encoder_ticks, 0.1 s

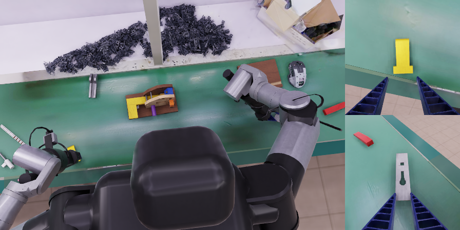R joints -56 -49 84 -66 -59 94 73, 250 -466 35, -41 -68 -61, -86 52 0, 30. L joints 25 67 -5 -127 -130 -69 -137, 161 384 52, 9 2 -100, 29 -96 1, 57. Camera 82 -11 1159, 20 -2 -98, -11 -99 0
1406,1495,3001,1300,1372,3121,2879,30,2336,2816,1994,608,564,1266,494,57

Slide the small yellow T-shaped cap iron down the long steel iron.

1406,1495,3001,1300,1372,3121,2879,0,2316,2798,1967,633,547,1273,502,58
